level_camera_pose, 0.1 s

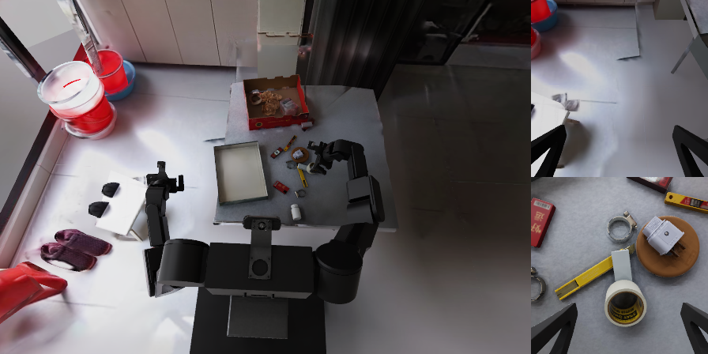R 235 1179 700, -47 87 16, 30 -2 96, 93. L -393 1155 609, 0 62 78, 100 3 -2, 99. Camera 1255, 1 88 47, 100 -1 0
R559795425453587516530498596093 L402789402500562578600503498099

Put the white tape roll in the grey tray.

R557803423452587515529500596093
